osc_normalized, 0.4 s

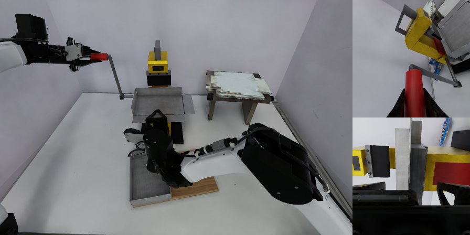R 377 68 162, 100 7 -2, -2 -4 -100, 85. L 526 291 332, 50 -83 -26, -50 -3 -86, 25. Camera -85 3 589, 75 0 -66, 1 -100 1

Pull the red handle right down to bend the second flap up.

[0.000, 0.002, 0.002, 0.000, 0.000, 0.000, -0.79, -0.001, -0.002, 0.007, -0.004, 0.000, 0.001, 1.00]
